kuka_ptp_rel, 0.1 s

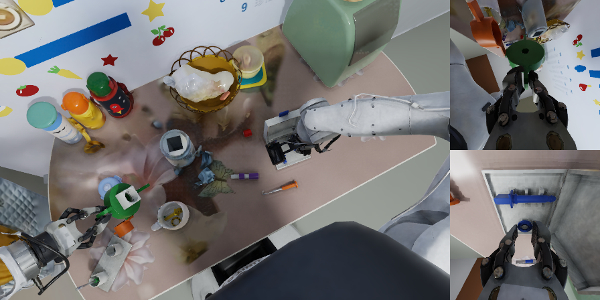R joints 18 -19 -50 -110 -37 -25 47, 292 -360 25, 0 0 -100, 98 -22 0, 29. L joints -55 -24 71 -107 -132 38 -28, 379 200 281, 13 -81 -58, 97 -3 25, 8. Camera 213 -20 914, 22 -14 -97, -54 -84 0

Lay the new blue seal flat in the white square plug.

R: PTP_REL {A1 2.05, A2 1.74, A3 0.27, A4 -1.70, A5 0.92, A6 -1.51, A7 2.31}
R: GRIP(25.4)
L: GRIP(0.0)
